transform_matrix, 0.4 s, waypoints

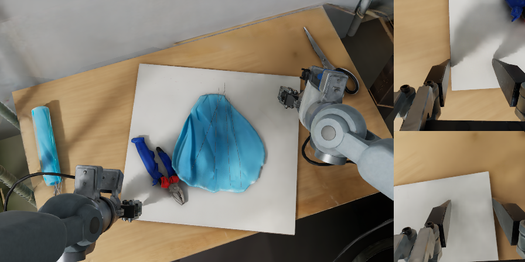R 633 -309 18, 64 -6 -77, -34 -91 -22, 48. L 471 112 17, 27 -28 -92, -36 -92 17, 47. Camera 166 46 1143, 35 -10 -93, -27 -96 0
right matrix: 0.689 -0.341 0.640 0.633 -0.401 -0.914 -0.055 -0.309 0.604 -0.219 -0.767 0.018; gripper: 0.048
left matrix: 0.895 -0.357 0.266 0.471 -0.283 -0.918 -0.279 0.112 0.343 0.175 -0.923 0.017; gripper: 0.047

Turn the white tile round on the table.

right matrix: 0.707 -0.268 0.654 0.649 -0.350 -0.937 -0.005 -0.289 0.614 -0.226 -0.756 0.018; gripper: 0.046
left matrix: 0.903 -0.313 0.294 0.450 -0.225 -0.928 -0.298 0.098 0.366 0.203 -0.908 0.017; gripper: 0.046
